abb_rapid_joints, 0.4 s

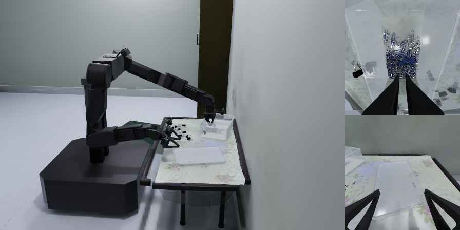R joints 5 5 -1 -106 -4 0 32, 438 -217 105, 93 1 -37, 2 -100 1, 99. L joints 64 -15 -74 33 70 3 -67, 618 208 53, 9 -3 -100, -23 -97 1, 13. Camera 598 -1754 828, -12 93 -34, 99 12 0
T_ROB_R: MoveAbsJ [5.4,4.6,-0.7,-105.8,-4.0,-0.2,32.3], vmax, fine, tool0;
T_ROB_R: g_MoveTo 99.2;
T_ROB_L: MoveAbsJ [63.5,-14.7,-74.1,32.8,70.0,2.9,-67.4], vmax, fine, tool0;
T_ROB_L: g_MoveTo 13.0;

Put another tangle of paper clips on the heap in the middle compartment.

T_ROB_R: MoveAbsJ [5.6,4.6,-0.8,-105.5,-4.1,-0.1,31.8], vmax, fine, tool0;
T_ROB_L: MoveAbsJ [64.4,-21.6,-72.8,51.1,70.0,17.7,-72.7], vmax, fine, tool0;
T_ROB_L: g_MoveTo 12.1;
